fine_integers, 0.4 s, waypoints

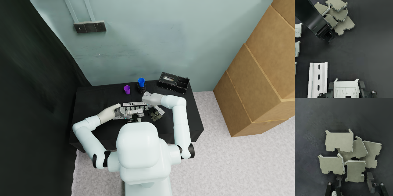R 451 -99 17, -12 -8 -99, -67 75 2, 46. L 398 27 18, 2 -57 -82, -100 -2 0, 46. Camera -177 -25 1336, 52 -3 -85, -10 -100 -2
45093,-9890,1711,10723,-28009,482,4586,39770,2718,1763,18995,-18610,5970,4649

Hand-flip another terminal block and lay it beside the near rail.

44978,-9799,1555,10608,-27970,310,2278,39783,2697,1677,18964,-18581,5979,6149
